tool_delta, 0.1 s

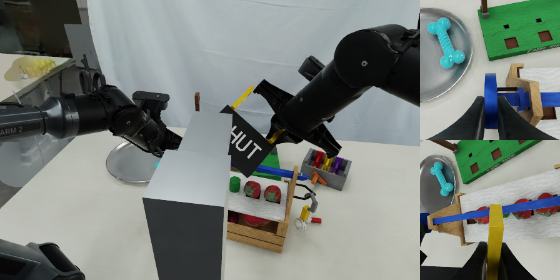R 120 262 403, -28 81 51, 74 52 -43, 8. L -107 362 508, 20 77 61, 95 0 -31, 10. Camera 566, 0 56 83, 100 0 0

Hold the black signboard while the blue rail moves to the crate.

R500500500500500500492 L499506499500499499490
